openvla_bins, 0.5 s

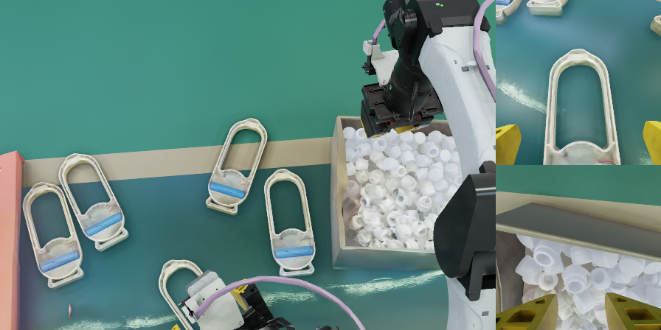R 219 -57 801, -1 44 90, 98 -18 9, 32. L -58 208 723, -47 -26 84, 79 -54 28, 85. Camera 806, 0 -45 -90

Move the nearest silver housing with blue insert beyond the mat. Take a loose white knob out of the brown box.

127 134 137 121 128 127 87 122 131 145 128 128 128 230
